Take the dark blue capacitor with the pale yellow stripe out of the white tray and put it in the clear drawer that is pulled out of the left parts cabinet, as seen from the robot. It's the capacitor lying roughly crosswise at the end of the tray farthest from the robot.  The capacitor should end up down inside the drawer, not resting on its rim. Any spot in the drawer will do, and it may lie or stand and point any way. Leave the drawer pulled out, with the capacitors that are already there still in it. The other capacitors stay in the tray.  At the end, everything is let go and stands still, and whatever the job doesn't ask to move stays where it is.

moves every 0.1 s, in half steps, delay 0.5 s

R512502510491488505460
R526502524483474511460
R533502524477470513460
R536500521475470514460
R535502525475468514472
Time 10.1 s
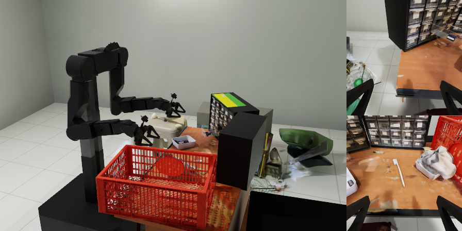C520 R477679641588535467466499406099e360679670 L516681749588534467465498406099e407679801

R535504525477468513488
R535506523477468513500
R535506523475468514500
R535506523476470516500
R534504521477470513500
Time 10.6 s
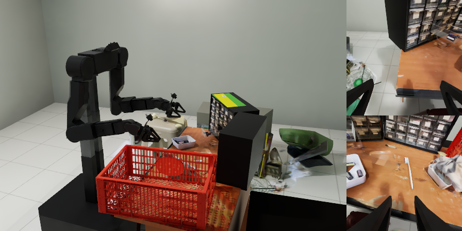C520 R483680648590540483490481402020e364677661 L516681749588534467465498406099e407679801

R535504523477470513500
R531508518476470516500
R531508520475470514500
R532506518475470514500
R531510518476470516500
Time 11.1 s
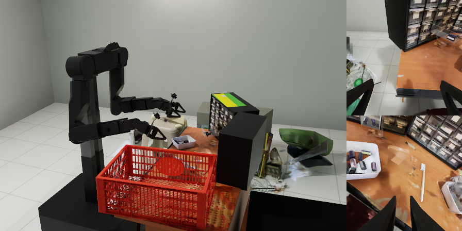C520 R491681655587549500519465408020e373672648 L516681749588534467465498406099e407679801

R532508516478472515500
R530508516477472513500
R530510516477470513500
R530512516476470516500
R532510511476472516500
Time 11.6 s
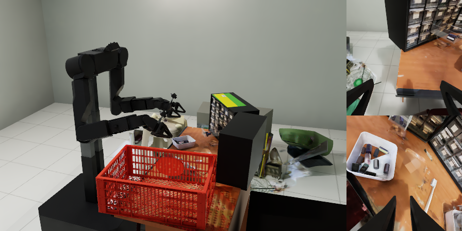C520 R499682663579561512548453426020e387665639 L516681749588534467465498406099e407679801

R534508515478472515500
R532510522478472515500
R535508530478470515500
R534508532480470514500
R535506525477472513500
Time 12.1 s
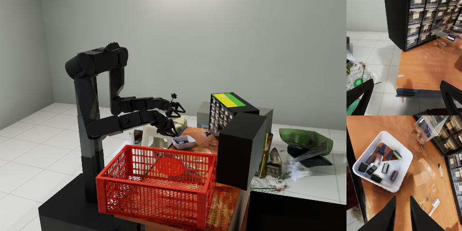C520 R505684668567572519570448451020e403657634 L516681749588534467465498406099e407679801

R533510524478470515500
R531510525478470515500
R532508522476472516500
R530508523476472516500
R533508524478472515500
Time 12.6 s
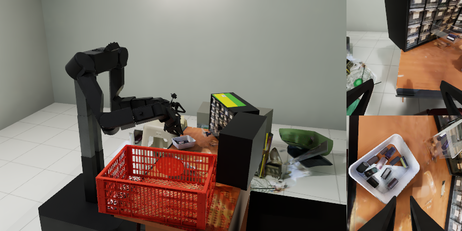C520 R513685674552583519585451482020e421645634 L516681749588534467465498406099e407679801

R531510520478472515500
R529512515474472516500
R521522505480484510500
R516526496489496504500
R505532492495500504500
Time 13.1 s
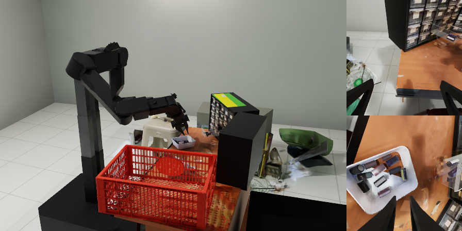C520 R520686682537591517591461514020e439631640 L516681749588534467465498406099e407679801

R503532486495500504500
R502524499
R503520501
R504518499494498502500
R501520497495498504500
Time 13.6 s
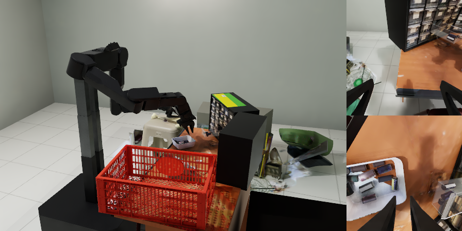C520 R525690685529595511590469530020e450619650 L516681749588534467465498406099e407679801

R502516499
R504508494
R502504493
R502500495
hold
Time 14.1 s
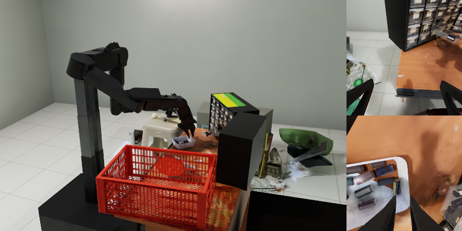C520 R526695686527596511590470531020e452619653 L516681749588534467465498406099e407679801

hold
hold
R501498497
R502498499
R502498499
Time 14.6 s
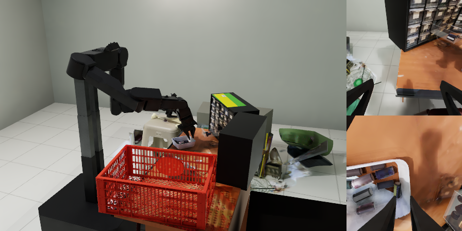C520 R526696686527596511591471531020e452619654 L516681749588534467465498406099e407679801

hold
hold
hold
hold
hold
R490508491
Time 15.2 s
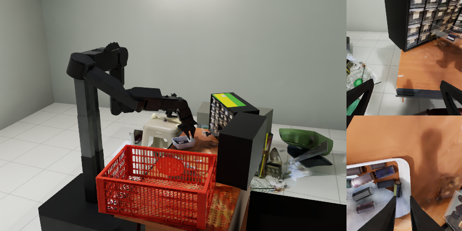C520 R527696686527596510590471532020e453619655 L516681749588534467465498406099e407679801

R480514482
R481514484
R486524490
R491532504
R490536502
R491536504
R491532505
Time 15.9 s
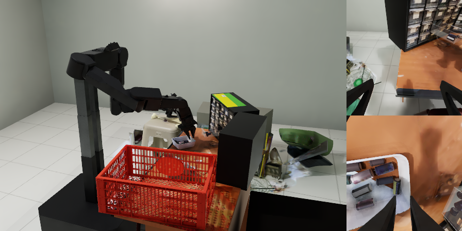C520 R526696683528596508590471532020e452619654 L516681749588534467465498406099e407679801

R491532505
R491532504
R489534504
R488528502
R486522503
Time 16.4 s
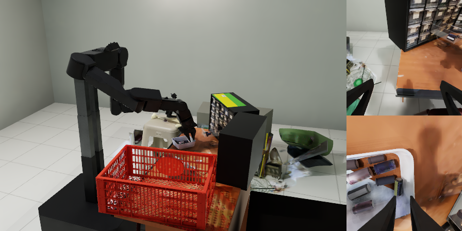C520 R528699683529595509590470532020e452620655 L516681749588534467465498406099e407679801

R488516502
R489516504
R489516504
R489516504
R491512504
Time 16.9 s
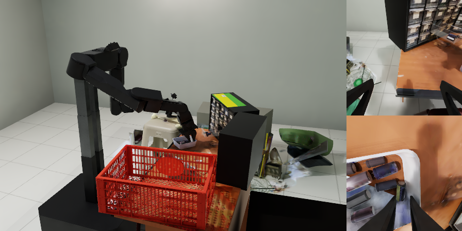C520 R528702683529595509590470532020e453620657 L516681749588534467465498406099e407679801

R494506502
hold
hold
hold
R501502502500500500495
R501504502500500500495
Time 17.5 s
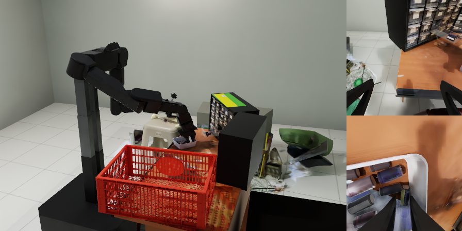C520 R527704684528596510590471532020e453621657 L516681749588534467465498406099e407679801

R500504500500500500491
R497502499500500500493
R485462493498500501494
R475422490500500500495
R480390493509500495495
R486382490506500493495
R506404504512508491505
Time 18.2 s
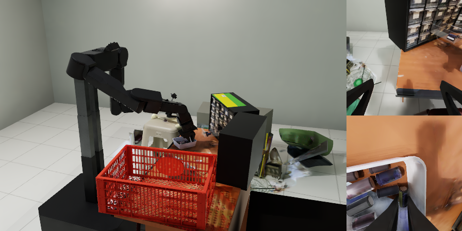C520 R527704684528595510590470532011e452621655 L516681749588534467465498406099e407679801

R523426510519518488500
R526456505522528491500
R523480509524532495500e488522496
R518496513527532498500e490524502
R522496500521532498500
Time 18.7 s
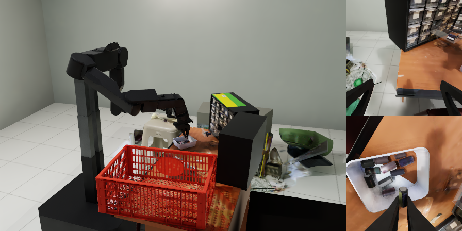C520 R520687682525596508592473529011e447622646 L516681749588534467465498406099e407679801

R523490504525536497500
R523492510525534497500
R522492513525532497500
R523492509525532497500
R523490509525532497500
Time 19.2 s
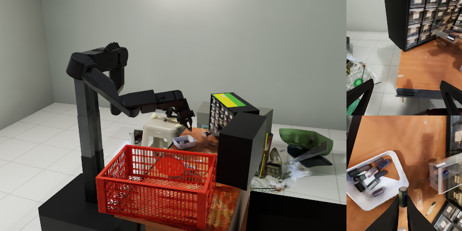C520 R526680683534593516594466498011e444627645 L516681749588534467465498406099e407679801

R521490509525534499500
R523490510525534497500
R523490510525532497500
R521490511525532497500
R523488510524532495500
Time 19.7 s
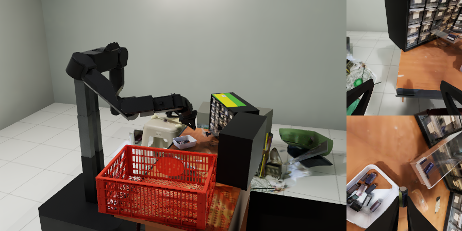C520 R531679684543588521587466465011e441635648 L516681749588534467465498406099e407679801

R521488511526530494500
R521486511526532496500
R522480513524532495500
R523476517523530493500
R523478517523530493500e500512522
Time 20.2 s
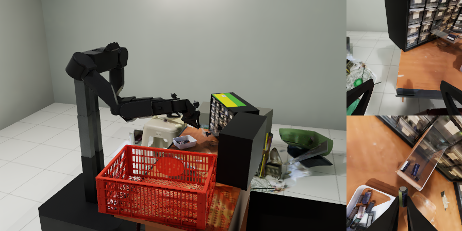C520 R537678686551583522571474435011e439642653 L516681749588534467465498406099e407679801

R524478512523532493500e501510519
R522482507519530495500
R522484517521528494500
R526490518518518495500
R526498512509506496500
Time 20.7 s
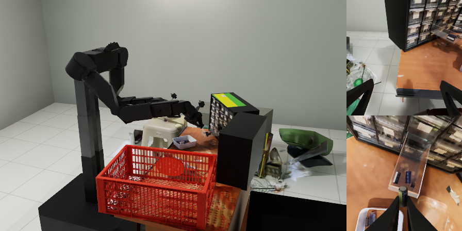C520 R543677688560577522547488413011e438647660 L516681749588534467465498406099e407679801

R523506498504504500500
R524496491503506501500
R528486494e524468489
R525484499e522468490
R519492495497502499500
